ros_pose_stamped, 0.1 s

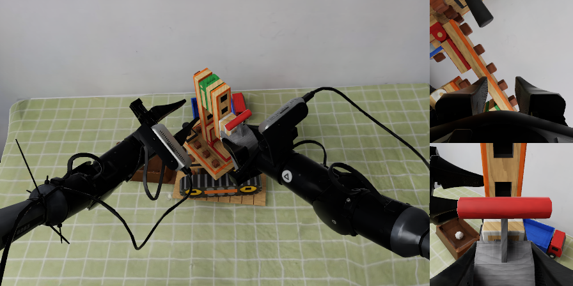R 333 -15 230, 71 63 -33, 67 -75 1, 41. L 387 81 234, 74 -67 -11, 62 59 52, 35. Camera 13 -3 711, 54 5 -84, 1 -100 -5
right_pose: {position: {x: 0.3329, y: -0.0154, z: 0.2296}, orientation: {x: -0.761, y: -0.293, z: -0.542, w: 0.204}}
right_gripper: {position: 0.0410}
left_pose: {position: {x: 0.3873, y: 0.0810, z: 0.2341}, orientation: {x: 0.447, y: 0.598, z: -0.062, w: 0.663}}
left_gripper: {position: 0.0347}

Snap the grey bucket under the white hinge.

right_pose: {position: {x: 0.3329, y: -0.0156, z: 0.2295}, orientation: {x: -0.762, y: -0.292, z: -0.541, w: 0.204}}
right_gripper: {position: 0.0342}
left_pose: {position: {x: 0.3826, y: 0.0857, z: 0.2437}, orientation: {x: 0.491, y: 0.560, z: 0.022, w: 0.667}}
left_gripper: {position: 0.0340}
